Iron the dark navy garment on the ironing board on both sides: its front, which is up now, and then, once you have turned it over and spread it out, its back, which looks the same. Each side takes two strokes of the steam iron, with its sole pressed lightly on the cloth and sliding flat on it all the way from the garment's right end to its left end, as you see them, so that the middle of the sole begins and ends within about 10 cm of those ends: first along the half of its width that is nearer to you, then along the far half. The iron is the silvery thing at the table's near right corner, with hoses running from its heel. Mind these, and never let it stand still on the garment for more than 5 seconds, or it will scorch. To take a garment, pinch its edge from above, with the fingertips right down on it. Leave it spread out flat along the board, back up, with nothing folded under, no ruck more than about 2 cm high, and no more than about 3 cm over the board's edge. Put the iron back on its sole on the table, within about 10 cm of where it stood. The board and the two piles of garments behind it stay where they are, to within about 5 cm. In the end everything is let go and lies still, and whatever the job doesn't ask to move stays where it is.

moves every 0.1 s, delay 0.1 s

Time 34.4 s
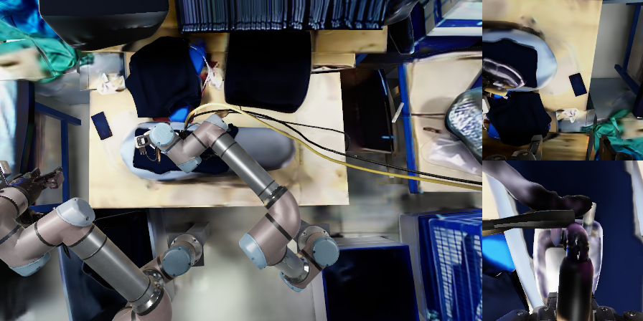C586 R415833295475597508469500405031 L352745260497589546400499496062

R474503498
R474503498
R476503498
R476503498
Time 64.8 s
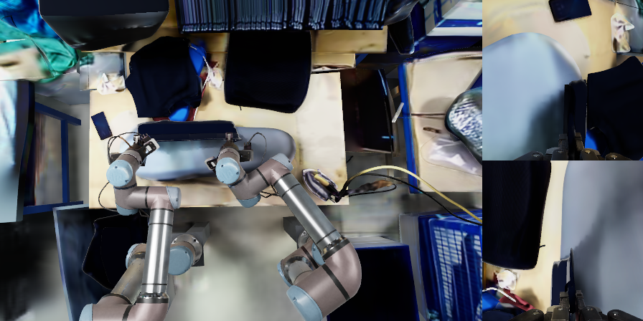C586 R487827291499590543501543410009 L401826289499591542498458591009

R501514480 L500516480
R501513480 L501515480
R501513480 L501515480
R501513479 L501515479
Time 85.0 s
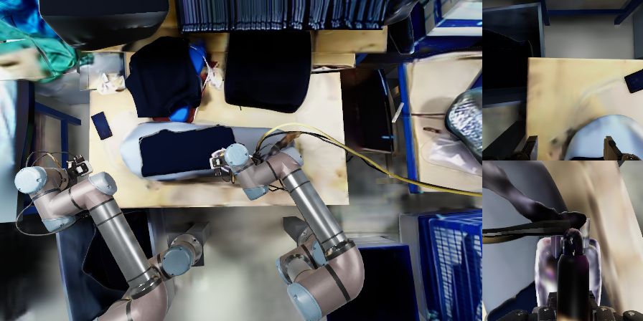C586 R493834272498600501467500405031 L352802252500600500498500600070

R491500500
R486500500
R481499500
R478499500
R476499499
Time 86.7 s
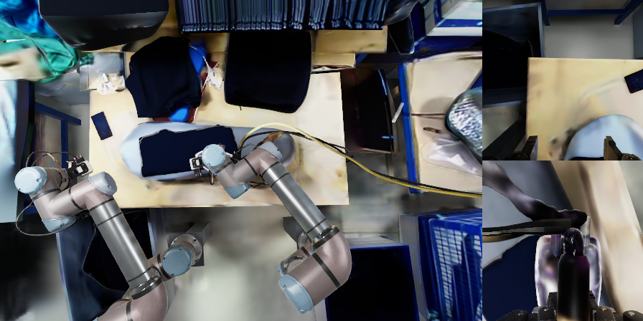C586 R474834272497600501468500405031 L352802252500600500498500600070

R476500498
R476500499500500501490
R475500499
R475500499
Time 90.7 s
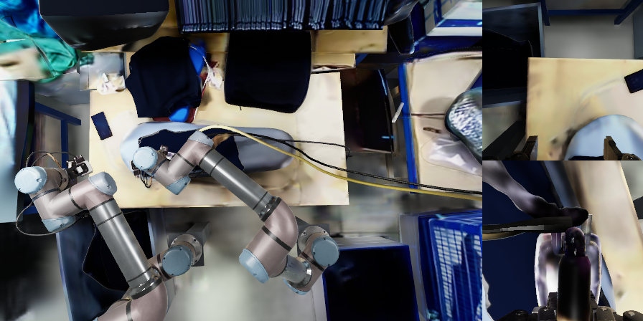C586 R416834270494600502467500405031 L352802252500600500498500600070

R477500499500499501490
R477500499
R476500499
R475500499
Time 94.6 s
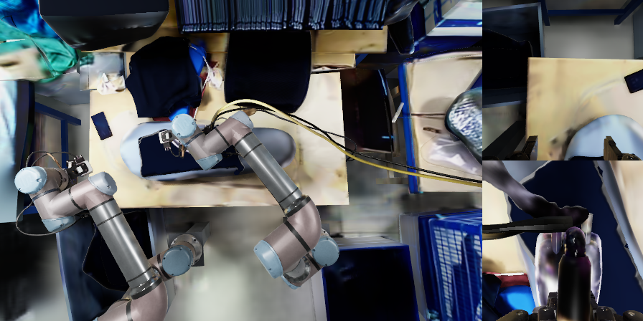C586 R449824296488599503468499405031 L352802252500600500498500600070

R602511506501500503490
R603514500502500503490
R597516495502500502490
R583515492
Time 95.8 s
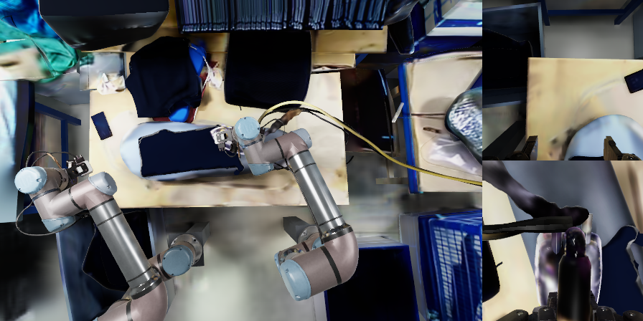C586 R493829296485599505468500405031 L352802252500600500498500600070

R498499501
R498499501
R498505501
R498511501
R499513500
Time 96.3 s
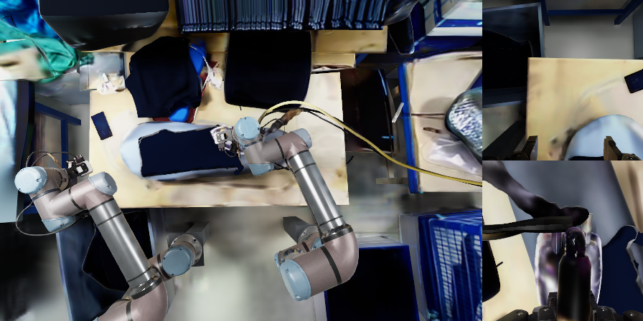C586 R493829296485599505468500405031 L352802252500600500498500600070

R500514500
R500514499
R496511499
R492508499
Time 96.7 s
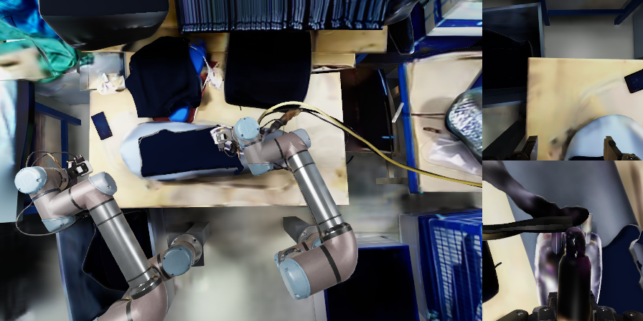C586 R492832297485599505468500405031 L352802252500600500498500600070

R486505499
R482504499500500501490
R479502499
R477501499
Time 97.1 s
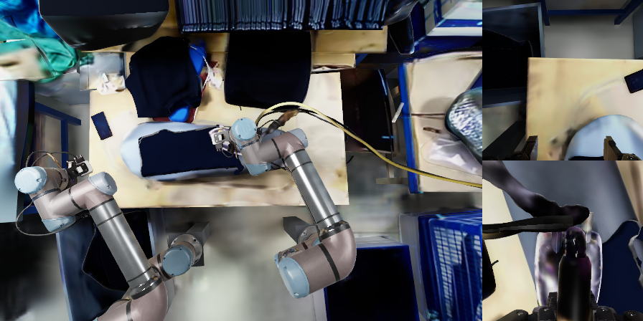C586 R489833296485599505468500405031 L352802252500600500498500600070

R476501499
R475501499
R475501499
R477501499
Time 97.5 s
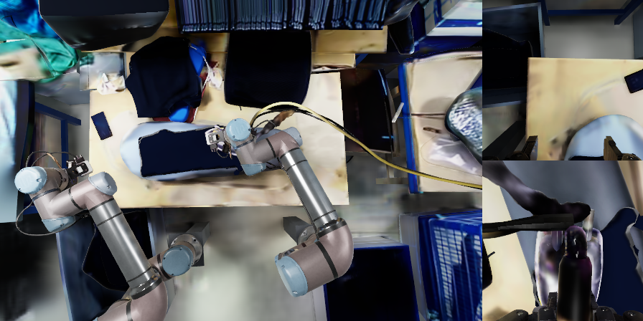C586 R484833296484599505468500405031 L352802252500600500498500600070

R477501499
R477501499
R477501499
R476501499
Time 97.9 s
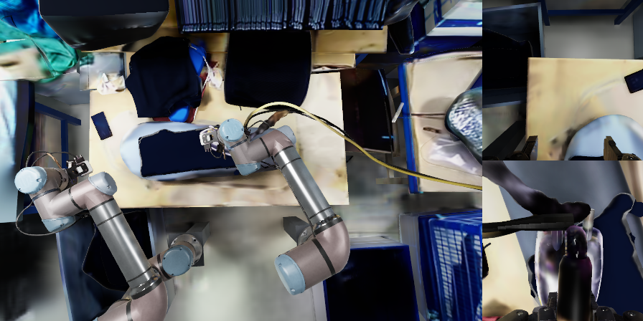C586 R479833296484599505468500405031 L352802252500600500498500600070

R476502499
R476502499
R476502499500500501490
R478502499
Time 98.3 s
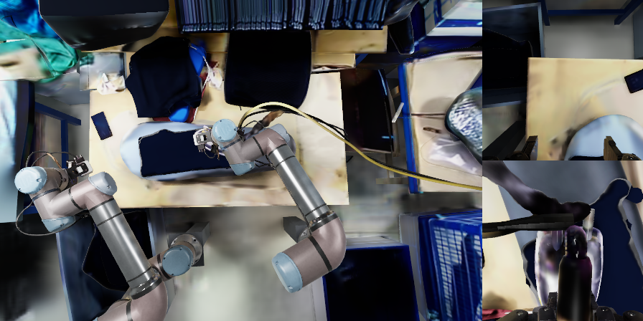C586 R472833296484599506468500405031 L352802252500600500498500600070

R478501499
R477501499
R476501499
R475501499
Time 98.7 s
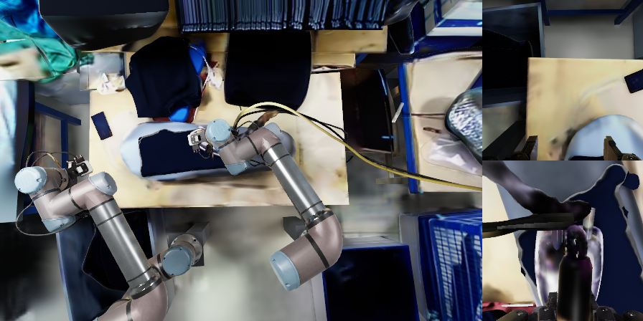C586 R467834296483598506468500405031 L352802252500600500498500600070

R475501499
R475501499
R475501499
R478501499
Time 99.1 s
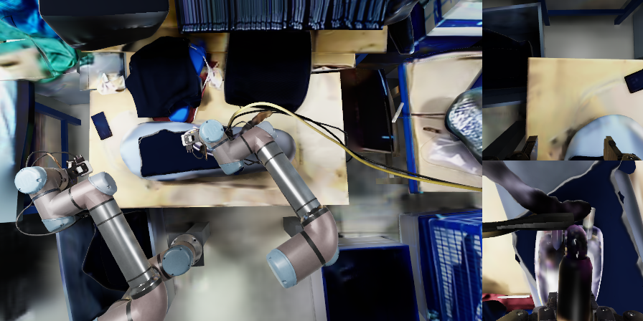C586 R461834295483598506468500405031 L352802252500600500498500600070

R478501499
R478501499
R477501499
R477501499
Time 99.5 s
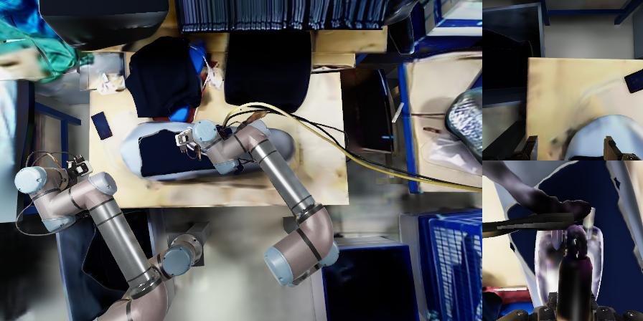C586 R455834295483598506468500405031 L352802252500600500498500600070

R476502499501500501490
R476502499
R476502499
R477501500
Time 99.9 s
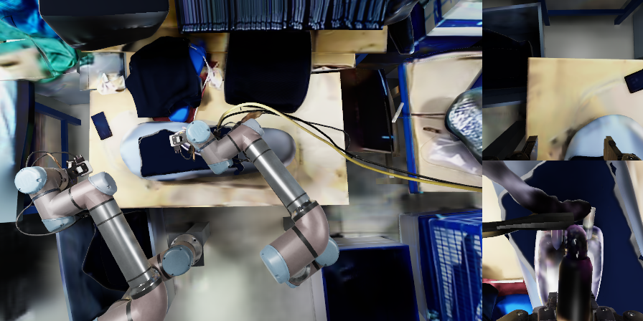C586 R450834295482598506468500405031 L352802252500600500498500600070

R477501500
R477501500
R477501499
R476501499
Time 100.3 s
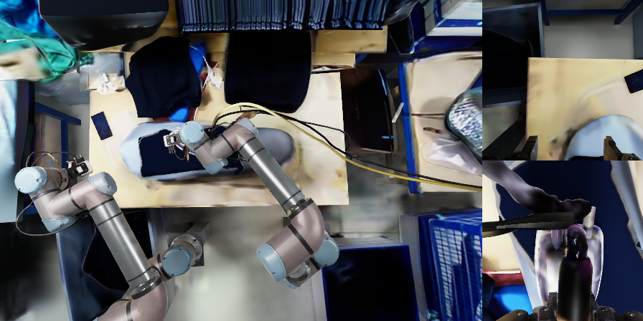C586 R444834295482598506468500405031 L352802252500600500498500600070

R476502499
R476502499
R476501499
R478501499
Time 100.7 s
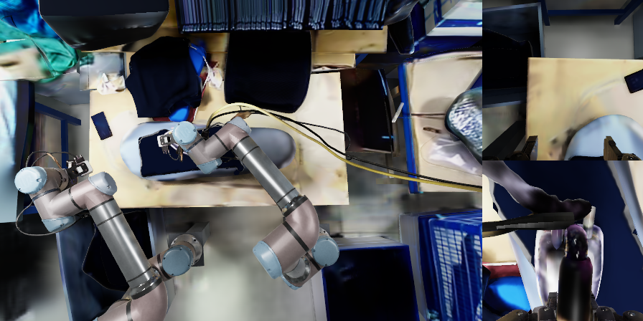C586 R438834295482598507468500405031 L352802252500600500498500600070

R478501499
R478501499
R477502499
R476502499
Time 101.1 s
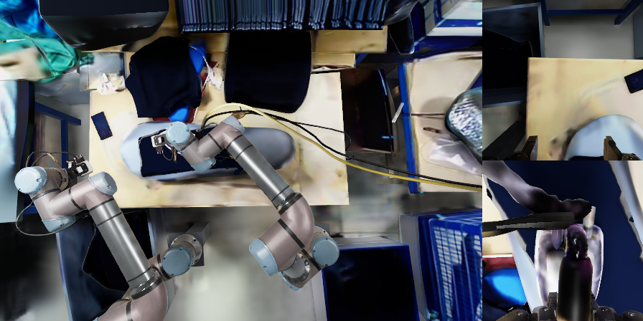C586 R432834295482598506468500405031 L352802252500600500498500600070

R476502499
R476501499500500501490
R476501499
R478501499
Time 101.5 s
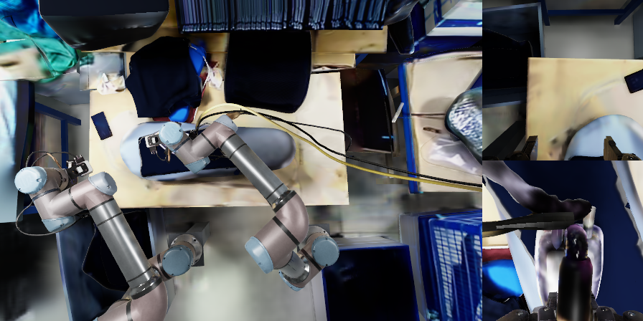C586 R427834294481598507468500405031 L352802252500600500498500600070

R477501499
R477502499
R476502499
R476502499
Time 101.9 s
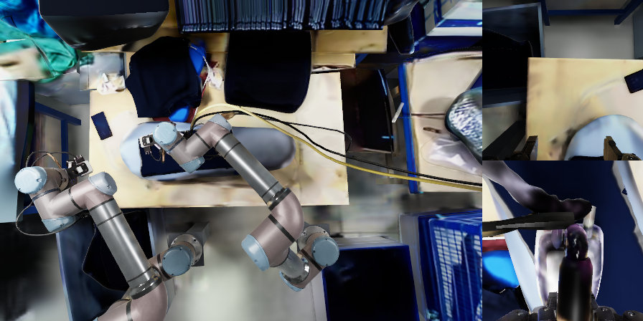C586 R421834294481598507468500405031 L352802252500600500498500600070

R476501499
R476501499
R476501499
R478501499
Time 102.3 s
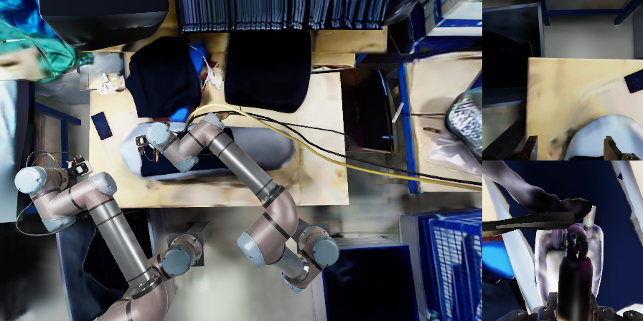C586 R415834294480598507468500405031 L352802252500600500498500600070

R478501499
R477501499
R477502499
R476502499500500501490
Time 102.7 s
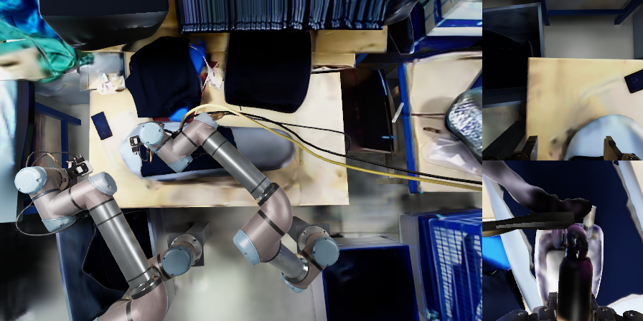C586 R410834294480598506468500405031 L352802252500600500498500600070

R476502499
R475502499
R475501499
R477501499
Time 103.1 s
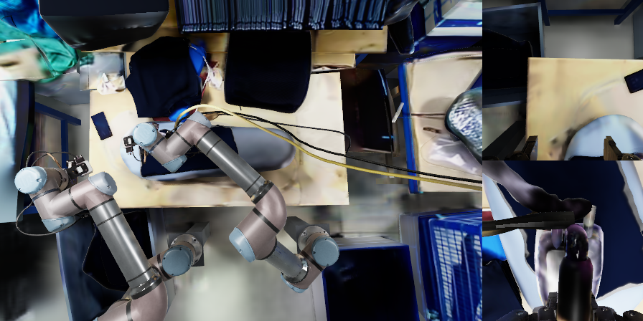C586 R404834294480598507468500405031 L352802252500600500498500600070

R481497499
R485493499
R497483498
R508473497
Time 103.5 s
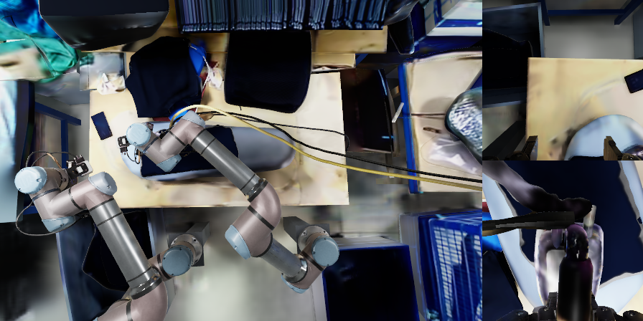C586 R399833294479598507468500405031 L352802252500600500498500600070

R530464493
R549455489
R565448486
R574449483
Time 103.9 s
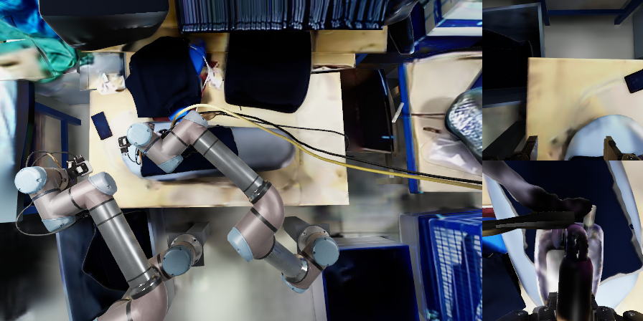C586 R402827292480598506468499405031 L352802252500600500498500600070

R559460487
R561460486
R563459485
R551468488
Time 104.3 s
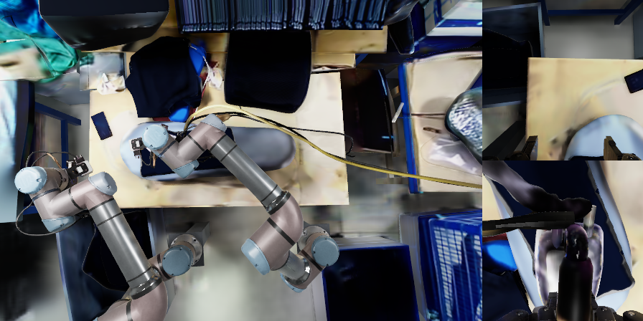C586 R420815288480598506468499405031 L352802252500600500498500600070

R537476492
R523487495
R512494497
R506497499
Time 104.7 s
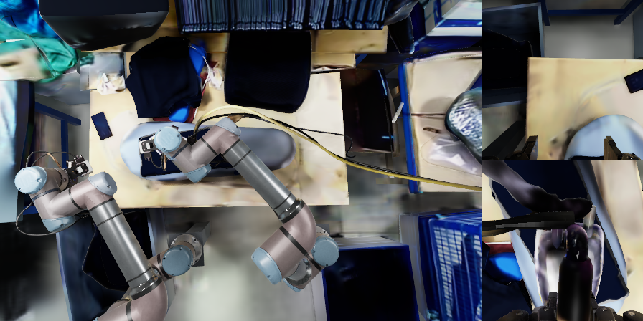C586 R429808286480598507468500405031 L352802252500600500498500600070

R504498499
R502499500
hold
hold
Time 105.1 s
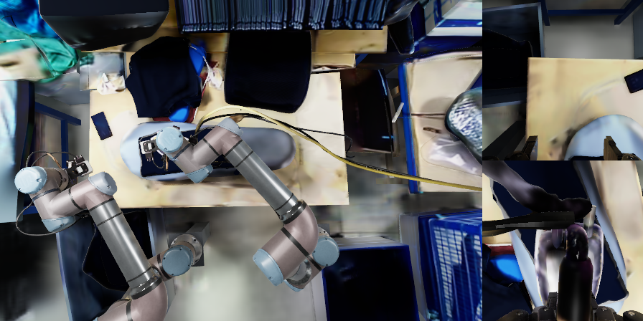C586 R431808286480598506468500405031 L352802252500600500498500600070

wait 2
R504500503
R519498512
R542496524501501499490
R572494538501503498490
R604492549501504498490
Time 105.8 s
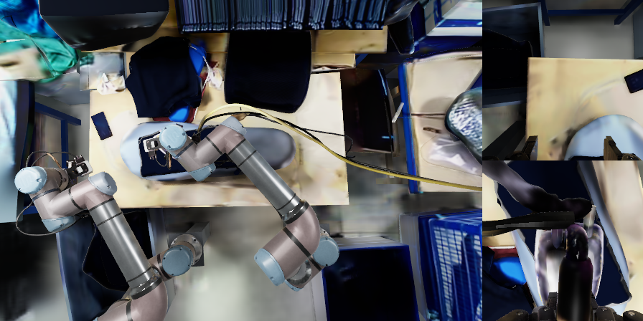C586 R435807288480598506468500405031 L352802252500600500498500600070

R635492555501505497490
R613494543501504498490
R632496539500505498490
R598498525500504499490
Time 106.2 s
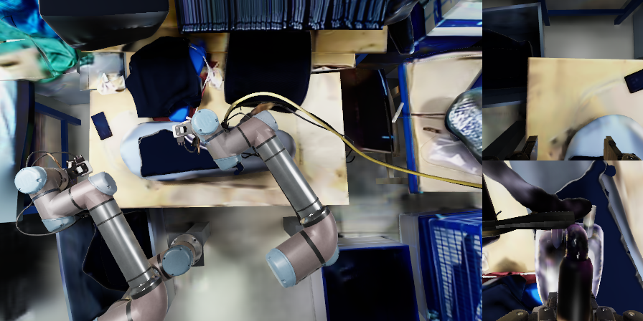C586 R462806300482598508464501407031 L352802252500600500498500600070

R624500522500505498490
R649504514500506498490
R625504509500505498490
R647509498500506498490
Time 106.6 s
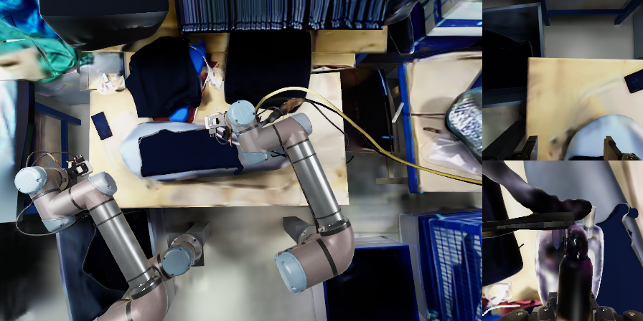C586 R487805306484598508461501408031 L352802252500600500498500600070

R607508494500504499490
R628514481499505498490
R643521465499506498490
R617519468499505499490
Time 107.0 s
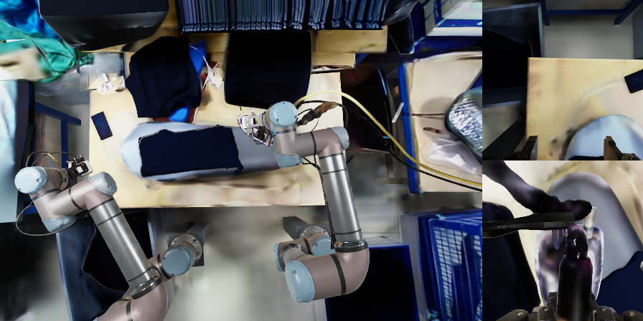C586 R523807305486599509457502410031 L352802252500600500498500600070

R627528452499506499490
R590522461499505500490
R598531446499506500490
R600540433499507500490
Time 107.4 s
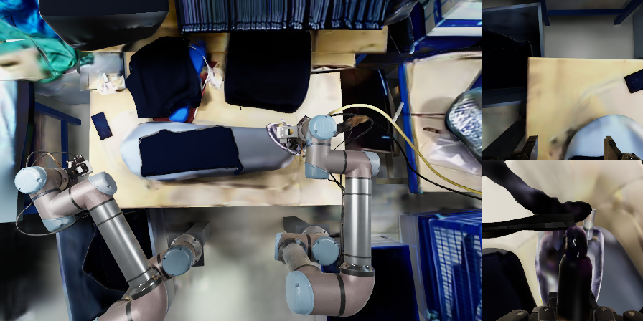C586 R552812295487599509452501412031 L352802252500600500498500600070

R580534443499505500490
R579543432499506500490
R572550425499506500490
R567558418499507501490
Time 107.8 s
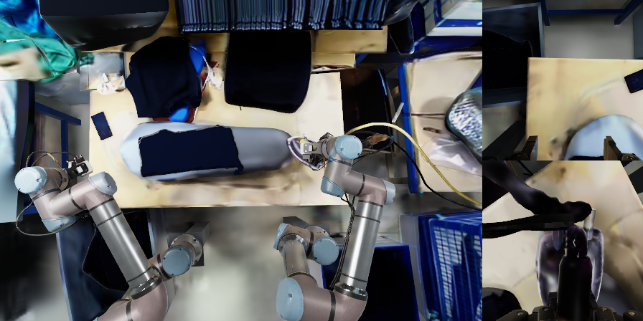C586 R571820282487599509449501414031 L352802252500600500498500600070

R559564416500507501490
R547566421500507501490
R535563430500506501490
R525557442500506501490
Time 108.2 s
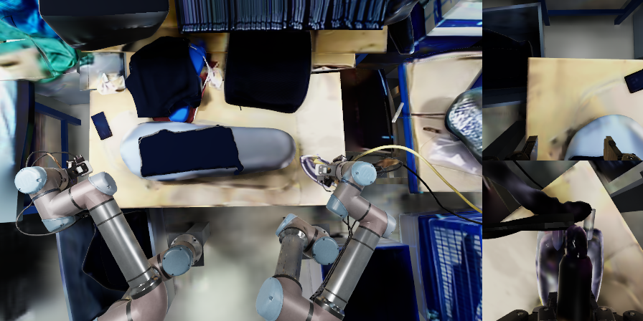C586 R589835260487599509443500418031 L352802252500600500498500600070

R517548455500505501490
R510536468500503501490
R506524480
R503514489
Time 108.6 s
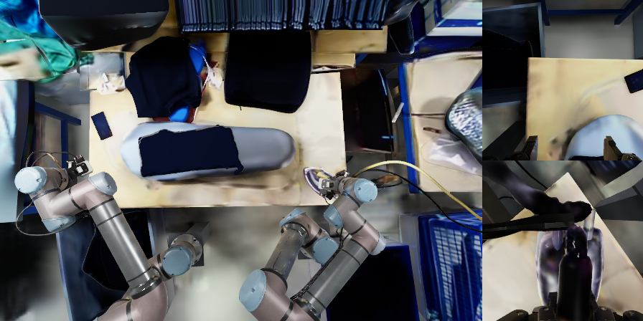C586 R593847248487599510440500420031 L352802252500600500498500600070

R501507494
R500504497
R500502499
hold
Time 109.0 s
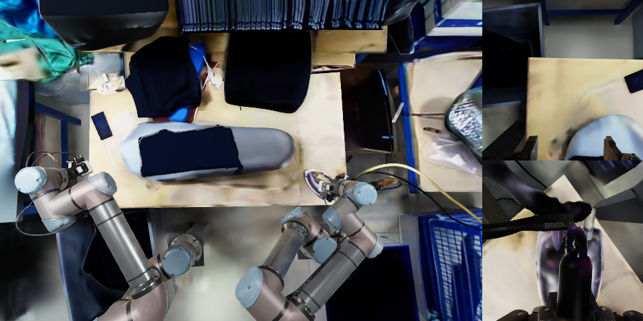C586 R594849246487599510440500420031 L352802252500600500498500600070

hold
hold
hold
R500506500
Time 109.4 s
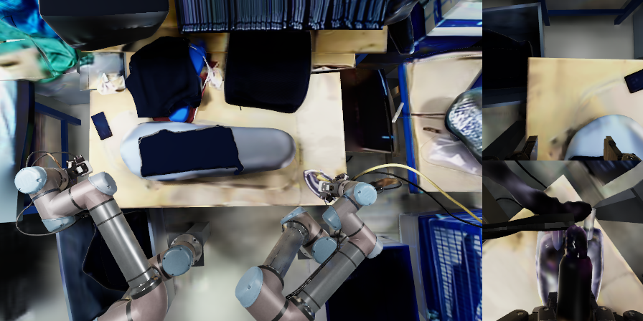C586 R594849246487599510440500420031 L352802252500600500498500600070

R500512500
R500517500
R500521500
R500523500
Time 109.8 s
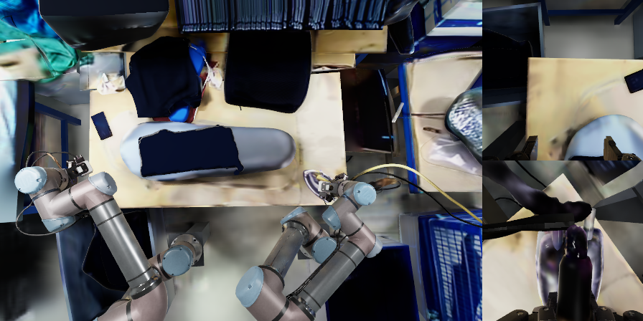C586 R594852246487599510440500420031 L352802252500600500498500600070

R500524500
R500524500
R500520500
R500516501
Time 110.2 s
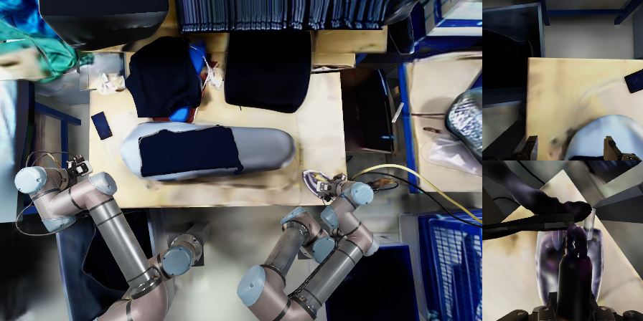C586 R594857246487599510440500420031 L352802252500600500498500600070

R500512501
R500509501
R500507500
R500505500
